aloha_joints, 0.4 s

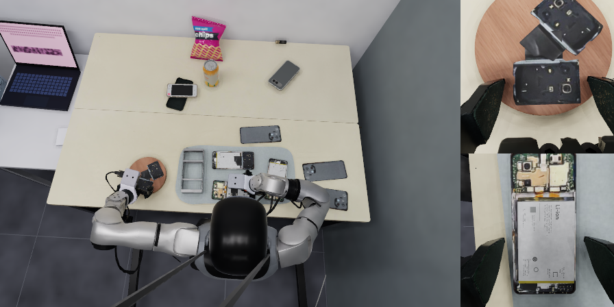R joints -57 -42 56 -32 47 73 20, 195 -4 36, -1 46 -89, 100 -1 -2, 77. L joints -19 109 -77 0 -93 -15 -21, 188 356 32, 57 -12 -81, -20 -98 1, 80. Camera -22 26 1009, 34 1 -94, 7 -100 1
[-0.332, 1.908, -1.351, -0.002, -1.616, -0.266, -0.369, 0.98, -0.998, -0.729, 0.981, -0.552, 0.816, 1.281, 0.352, 0.94]

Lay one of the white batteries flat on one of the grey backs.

[-0.336, 1.957, -1.347, -0.031, -1.632, -0.256, -0.391, 1.00, -0.976, -0.736, 1.042, -0.514, 0.755, 1.202, 0.359, 0.93]
